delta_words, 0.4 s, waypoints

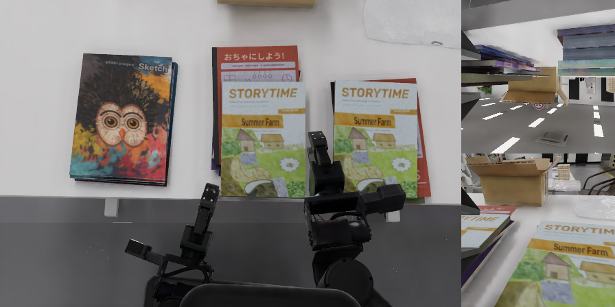R 164 1056 254, -9 50 86, 6 87 -49, 36. L -38 1109 168, 28 0 96, 0 -100 0, 36. Camera 1152, 0 98 22, 100 0 0

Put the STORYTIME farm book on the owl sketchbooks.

R right 0 tipaway 0 open 1 L right 77 up 2 away 6 tipaway 0 open 1
